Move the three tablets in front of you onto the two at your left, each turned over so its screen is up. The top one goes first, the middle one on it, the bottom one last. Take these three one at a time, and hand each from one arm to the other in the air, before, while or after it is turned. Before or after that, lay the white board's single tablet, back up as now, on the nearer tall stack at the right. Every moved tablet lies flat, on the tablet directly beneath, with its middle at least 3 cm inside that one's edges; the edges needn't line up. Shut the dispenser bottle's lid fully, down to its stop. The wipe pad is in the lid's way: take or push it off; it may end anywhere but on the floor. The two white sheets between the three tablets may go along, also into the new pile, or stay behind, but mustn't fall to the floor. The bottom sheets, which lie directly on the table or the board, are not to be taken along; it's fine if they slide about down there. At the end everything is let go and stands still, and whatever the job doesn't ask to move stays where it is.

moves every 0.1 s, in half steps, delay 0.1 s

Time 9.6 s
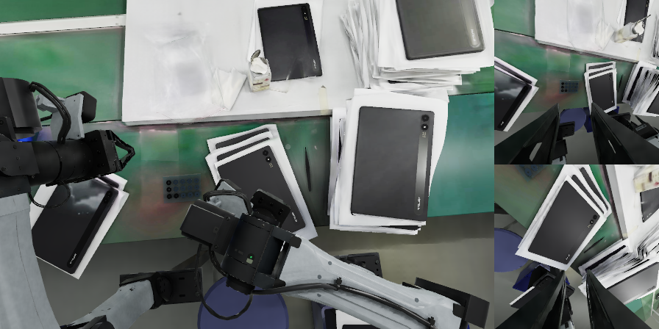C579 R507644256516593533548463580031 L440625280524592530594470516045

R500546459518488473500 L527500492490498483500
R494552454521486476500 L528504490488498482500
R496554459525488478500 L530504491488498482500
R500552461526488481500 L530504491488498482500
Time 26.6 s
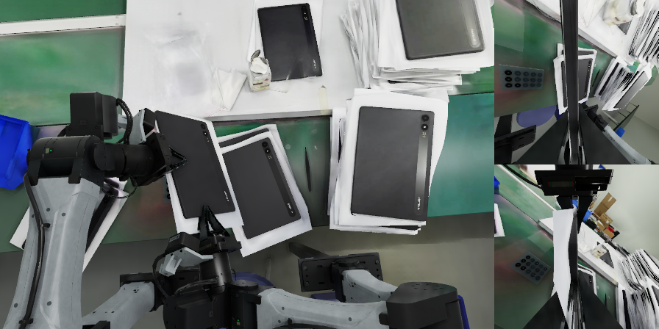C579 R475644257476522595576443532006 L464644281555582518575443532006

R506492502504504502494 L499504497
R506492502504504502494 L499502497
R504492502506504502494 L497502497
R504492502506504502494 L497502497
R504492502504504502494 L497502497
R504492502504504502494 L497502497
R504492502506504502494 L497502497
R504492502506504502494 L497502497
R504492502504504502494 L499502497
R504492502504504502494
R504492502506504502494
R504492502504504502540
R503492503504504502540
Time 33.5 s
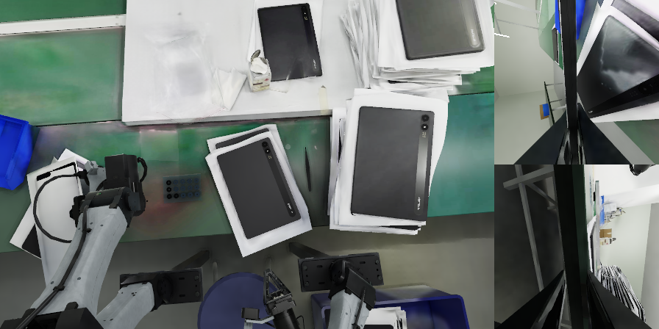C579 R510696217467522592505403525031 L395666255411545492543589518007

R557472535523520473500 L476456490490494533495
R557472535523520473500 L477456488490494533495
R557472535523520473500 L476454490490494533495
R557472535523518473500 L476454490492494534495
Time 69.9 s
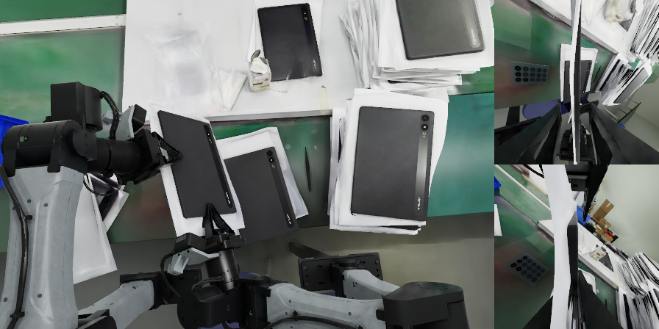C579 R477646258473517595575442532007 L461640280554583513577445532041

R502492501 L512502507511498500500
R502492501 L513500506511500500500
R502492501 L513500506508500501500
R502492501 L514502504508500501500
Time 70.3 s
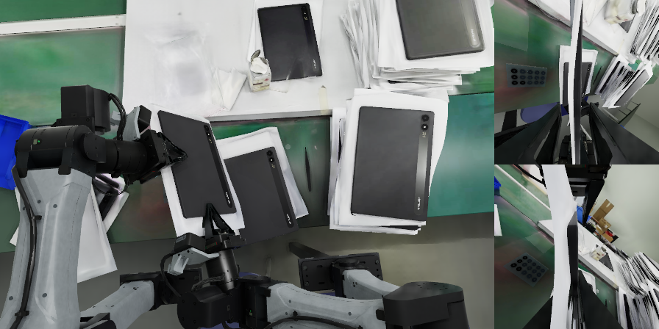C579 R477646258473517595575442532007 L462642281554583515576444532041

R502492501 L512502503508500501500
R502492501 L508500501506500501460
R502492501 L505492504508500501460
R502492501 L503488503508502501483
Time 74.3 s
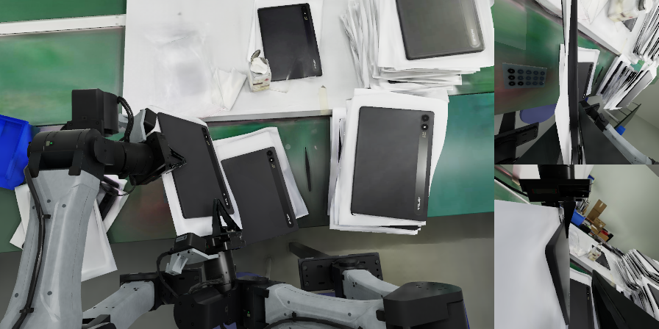C579 R478642258478512597580446525046 L464645281554583514577445533007

R496528494494488489500 L505482504509502500495
R496530494493488486500 L506482502509502500495
R496532494493488486500 L506482502509504500495
R495532496493486486500 L506482502509504500495
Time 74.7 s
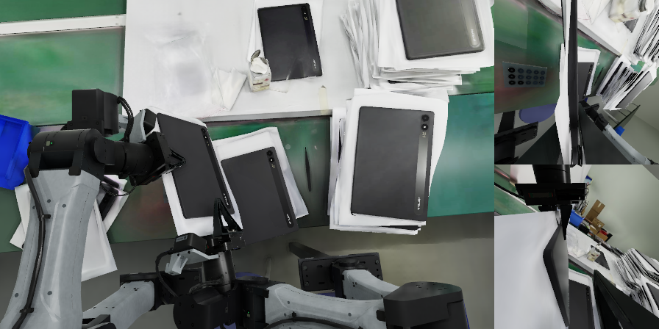C579 R478641259479511597581447523049 L464645281554583514576445534007

R504536467493486486500 L508474506512504497495
R512540438494486484500 L511466509516504494495
R521544422493488482500 L513460510518506493495
R537558420492486473500 L501454507521508502495
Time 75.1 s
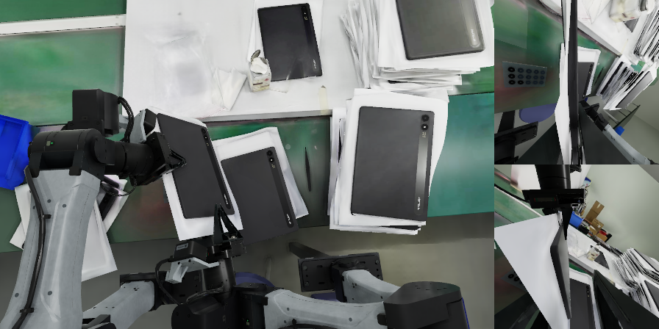C579 R477639251477509597583449524049 L464645281554583514576445534007

R556580431493490460500 L488446503523510512495
R565594452494492454500 L486446503522510514495
R584602458495494441500 L471450496520512524495
R602598461496494435500 L461462485514512534495
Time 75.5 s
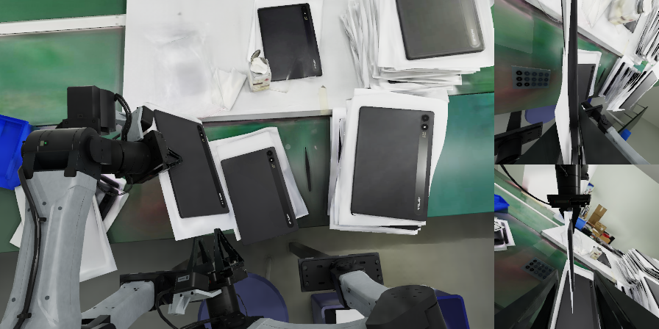C579 R478644242472509596580447528049 L461643281548586516581450530007

R596580479495500441500 L467468486511512529495
R608578488497504436500 L459472484509512534495
R617582496498508429500 L451474481507512538495
R608576503498510434500 L460472487510510533495
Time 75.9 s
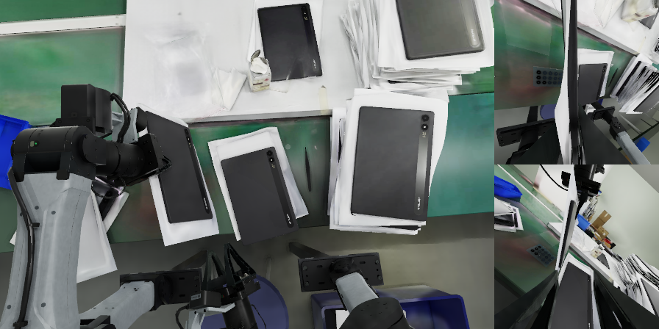C579 R484650236467509594571437531049 L456643279536593513588462528007

R614578499501512428500 L454474485508512536495
R618576499503514427500 L447474481508512543495
R609568504504516430500 L458472486509510534495
R618566505508516427500 L448470484509510541495
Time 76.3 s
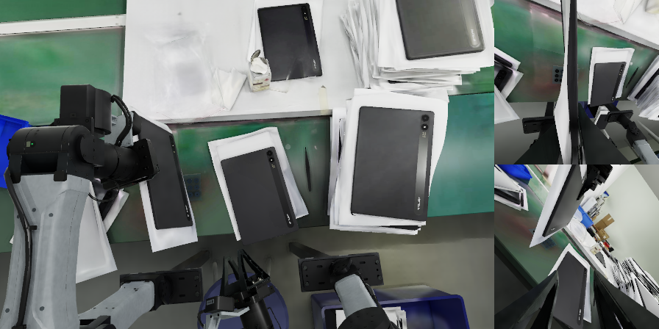C579 R491658231464514592558426534049 L449643276520598509594479525007

R623564508510518426500 L440472483507510544495
R615552515510520430500 L449470487507510538495
R614556514513520429480 L442472484506508542495
R614558519516522428480 L433474480504508547495
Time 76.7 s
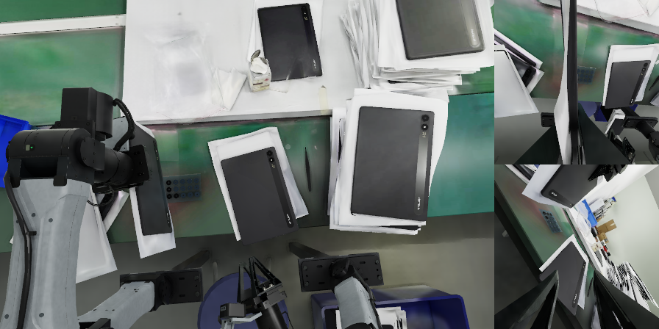C579 R497666227462518591543417535045 L443643273504600507597495523007

R614576523522522424489 L419478476502506555495
R605586528524522425500 L409482469499504563495
R595588537523524432500 L402488464496502566495
R589586541523524436500 L399486467495502567495
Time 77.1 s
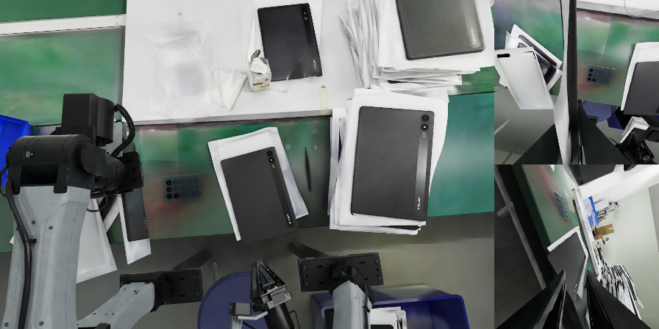C579 R503678225465519592526408529030 L434643270484599504597515521007

R585586541523524436500 L397482471497502568495
R583584540525522437500 L396478474498500571495
R576552535520524448500 L395480476499500574495
R573520534516524457500 L393480475498500575495
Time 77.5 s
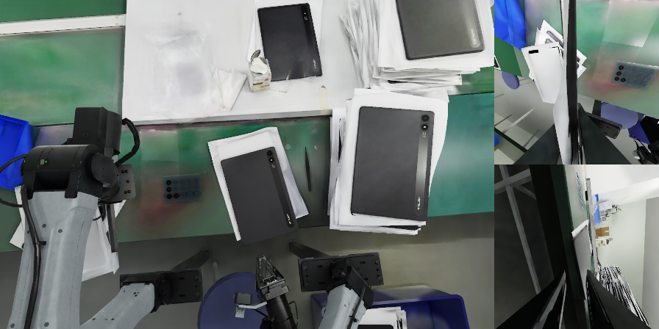C579 R506693227468518593510403522030 L424646265461592498590539519007

R571492533513524464500 L393486475498500575495
R572484535516522463500 L394490478499498578495
R574480536516524463500 L397494482500498581495
R574480536517524461500 L398494484500500581495
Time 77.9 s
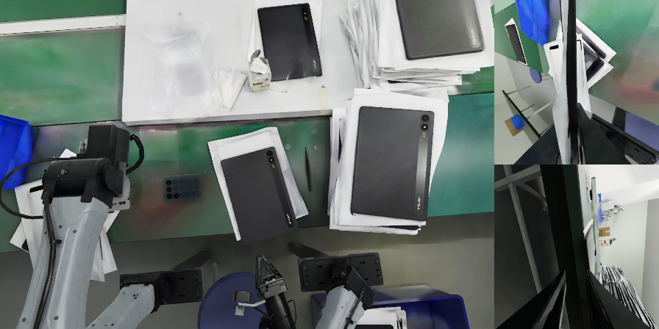C579 R505697226468519593510403523030 L413653260439579493578561516007

R574478536517524461500 L419476496504500567495
R574478536517524461500 L425468498504500565495
R574478536516524463500 L429462502506500566495
R574478536516524463500 L430470496502500566495
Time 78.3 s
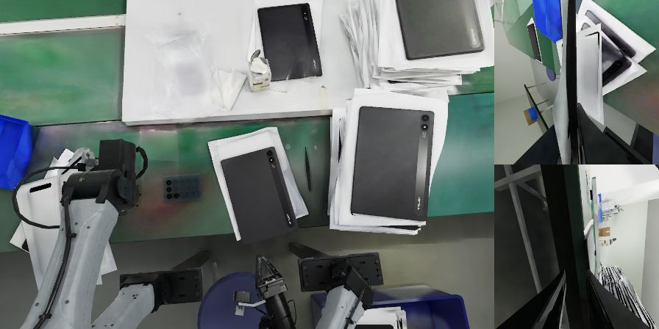C579 R505697226468519593509403523030 L405659257425566491564575516007

R574478536516524463500 L441462494500500556495
R574478536516524463500 L447456501501500553495
R574478536516524463500 L451456503499500552495
R574478536516524463500 L453460497497498551495
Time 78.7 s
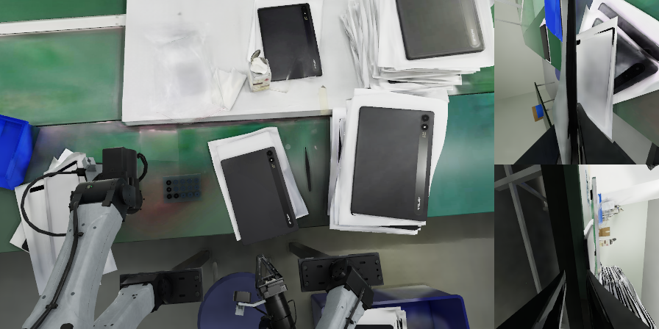C579 R506697226468519593509403523030 L400662255418556491555582516007

R568478534515522465500 L455460494495498548495
R556480526515520470500 L459456495496498549495
R541484516512516477500 L460454498496498549495
R534486512509514480500 L460454496496498549495
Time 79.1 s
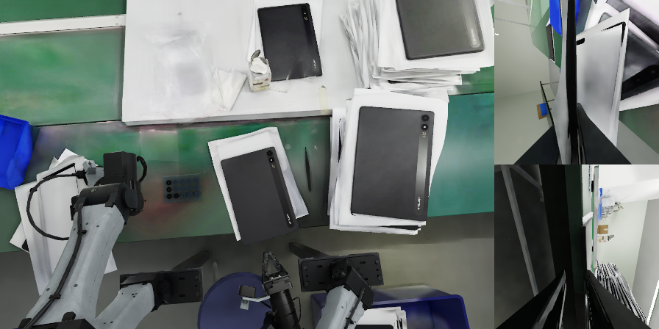C579 R510696229473518595503402520030 L397664254414550490548586516007

R532486512508514482500 L462454497495498546495
R532486512510514482500 L468448497497498542495
R529486513509514484500 L473444501497498538495
R529486513509512484500 L476442500498498536495
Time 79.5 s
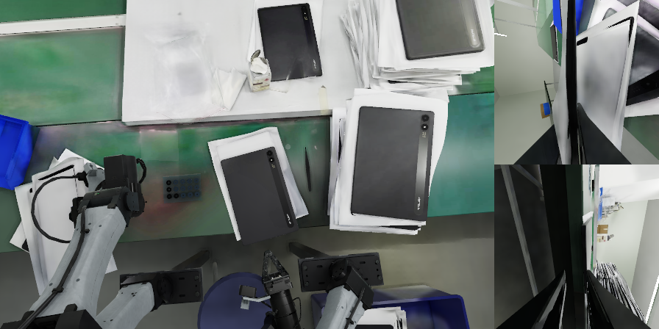C579 R511696229474519595502402520030 L395666254412546490544588516007

R529488513509512484500 L477444499496498535495
R529488513509512484500 L477444497496498535495
R529488513509512484500 L478444495496496535495
R529488513509512484500 L476444494496496535495
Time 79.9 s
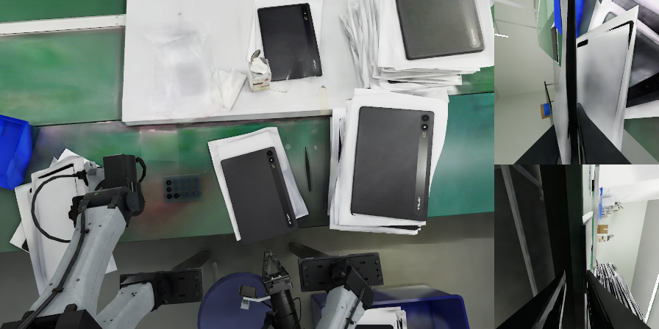C579 R511696229474518595502402520030 L395666254411546491544588516007

R529486513509512484500 L476444494496496535495
R528488512508512486500 L478444495496496535495
R520488509507510488500 L478444495496496535495
R517490507506508492500 L478444495496496535495
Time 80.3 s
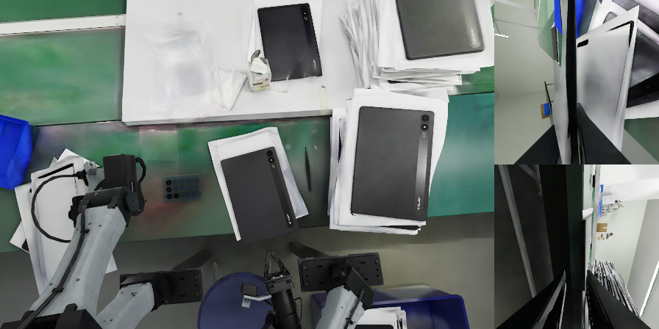C579 R512695230477518596499402518030 L395666254411545491544589516007

R515492506503506493500 L478444495496496535495
R513492506503506493500 L478444495496496535495
R513492506503506493500 L478446495496496533495
R511492505503506493500 L481448494497496532495
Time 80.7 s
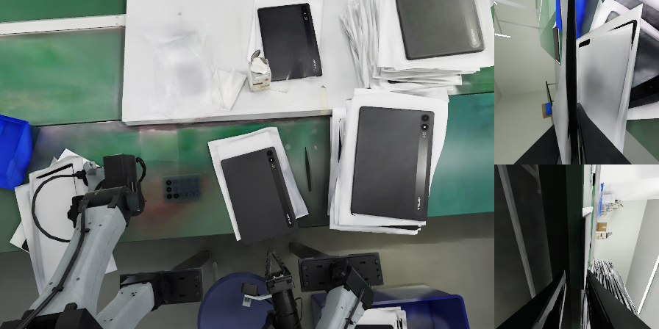C579 R513695230478518596498402518030 L395665254411544490542589515007

R511492505502504494500 L480448496497496532495
R511492505503504493500 L481450494497496532495
R511492505503504493500 L480450496497496532495
R511492505502504494500 L480450496498496530495
R510492502502504494500 L483450495498496530495
R510492502502504494500 L483450495498496530495
R510494502502504494500 L482450497498498530495
R509494504502506494500 L482450497498498530495
R509492504502506494500 L482450497498498530495
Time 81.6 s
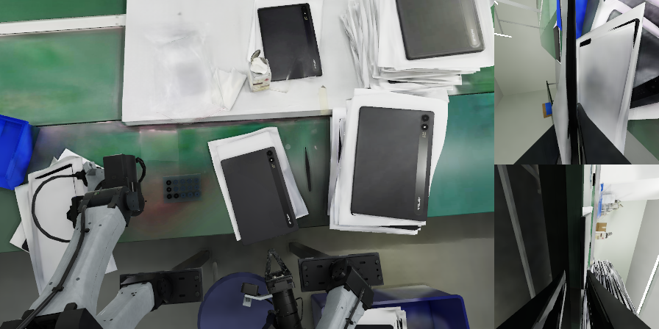C579 R513695230478517596498402517030 L395665254410543490542590515007

R509492504502506494500 L482450497498496530495
R509492504502506494500 L482450497498496530495
R509494504502506494500 L471474492494494539495
R509494504502506494500 L460498487491492546495
R507494503502504494500 L453518482488490554495
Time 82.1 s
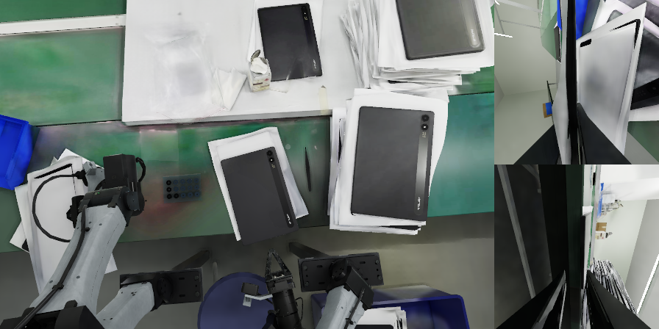C579 R513695230478517596498402517030 L394667254410541489540591515007

R507494503502504494500 L452520486490490554495
R507494503502504494500 L461502500497494551495
R507494503502504494500 L471490511503494543495
R507494503502504494500 L493498512502498516527
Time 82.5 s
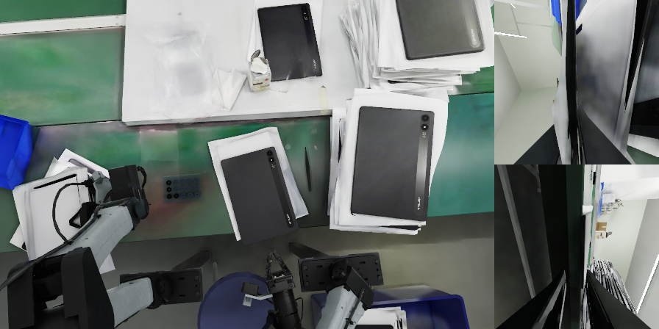C579 R514695230479518596497402517030 L389678251405528485526596509007

R507494503504504495500 L506512511501502494527
R506494502 L514510508503502484519
R504496502 L517510507504502480500
L520504509504502480500
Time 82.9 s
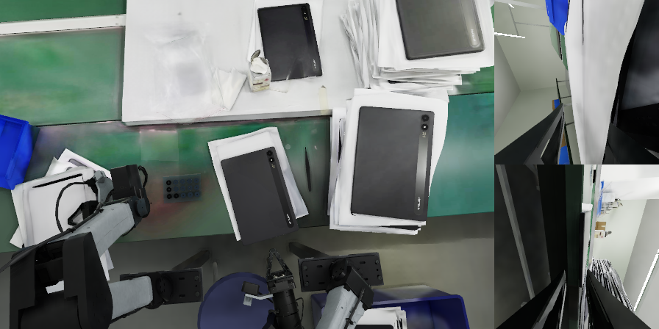C579 R514694230480517596496401516030 L389681251407532485531595509033

L520500509506502481500
L526496509504500486500
L532494507502500494500
L539496506501500498500
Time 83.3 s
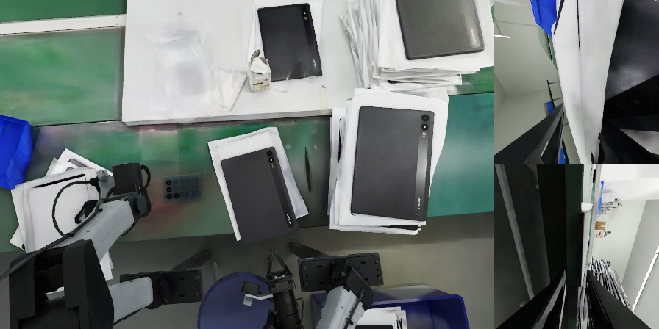C579 R514694230480516597495401516030 L393683253411543487542590510033

L539500500498500499500
L539504495496498498500
L538502493496496498500
L536476492499496482500
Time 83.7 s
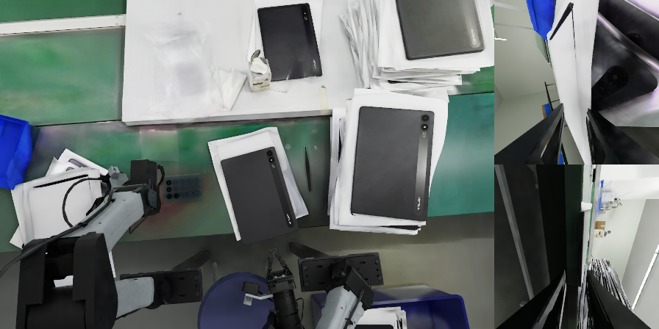C579 R514694230480516597495401516030 L400683255412546489545589510033

L534448491503496468500
L534422493506496457500
L537414494504500450500
L541428491495502446513
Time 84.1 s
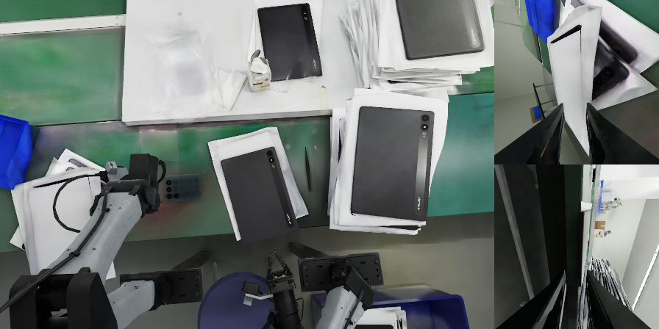C579 R514694230480516597496401516030 L405675257420559493557580518033

L545440487489504445513
L553450493490506443507
L560454498492506442500
L566456504497506442500
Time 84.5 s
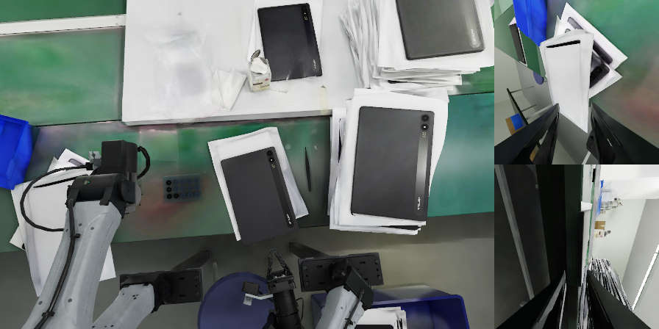C579 R514694230480516597496401516030 L411664260438578497576561520045

L568458510499504443500
L569458512499504443500
L569458512499504441500
L570460515499504441500
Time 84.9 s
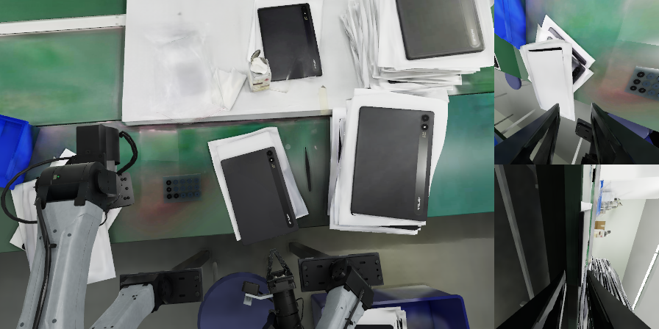C579 R514694230480516597496401516030 L420656265461592502590537522045

L570462515501504442500
L573460517501504442500
L575458519504504441500
L576454520504502441500
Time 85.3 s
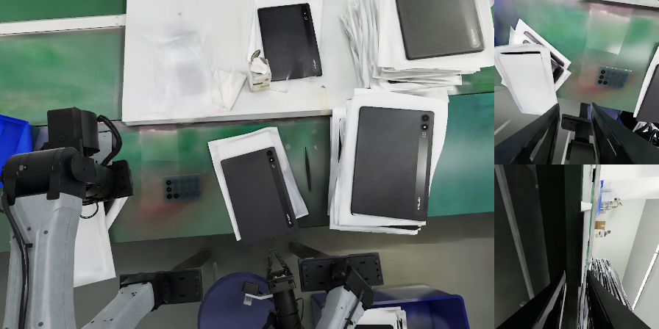C579 R514694230480516597496401516030 L430648270491599507597507523045

L578452521504500441500
L583450521502498440500
L584448521502494440500
L587448520502492440500
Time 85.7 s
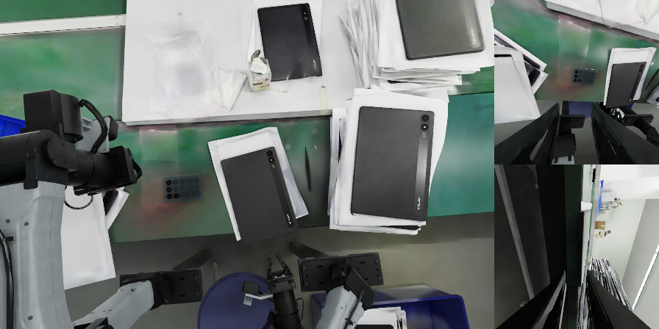C579 R514694230480516597496401516030 L438641274514598510596484523045

L587444520502488440500
L588442523501488437500
L589440526501488437500
L566456518500492454500
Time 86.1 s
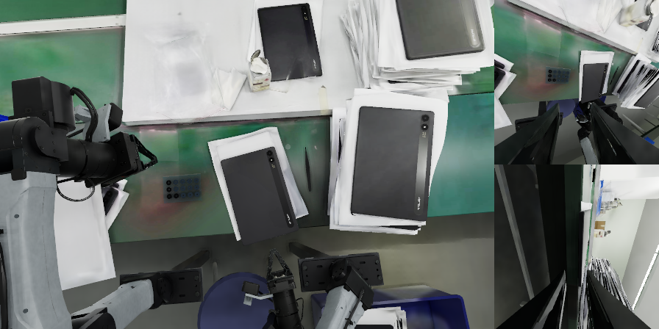C579 R514694230480516597496401516030 L449634278539591515587458527045

L544472508498496469500
L525484502499498482500
L519490502498500488500
L514492502499500493500
